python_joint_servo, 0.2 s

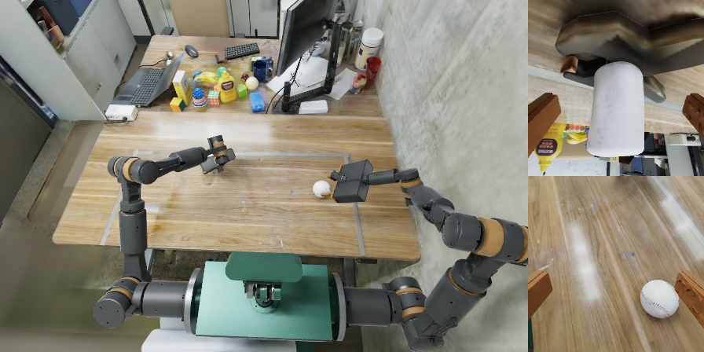R joints 67 87 78 111 60 58 -122, 394 -208 227, 24 67 -70, 94 -34 -1, 72. L joints -41 92 61 -81 73 -50 -96, 612 255 52, 53 31 -79, -50 86 0, 72. Camera -95 -14 1099, 51 3 -86, 4 -100 -2
right.servo_j([1.168, 1.519, 1.354, 1.940, 1.048, 1.008, -2.132])
right.gripper.move(0.072)
left.servo_j([-0.714, 1.600, 1.058, -1.416, 1.269, -0.869, -1.677])
left.gripper.move(0.072)

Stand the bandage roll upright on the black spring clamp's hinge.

left.servo_j([-0.740, 1.595, 1.044, -1.435, 1.264, -0.879, -1.675])
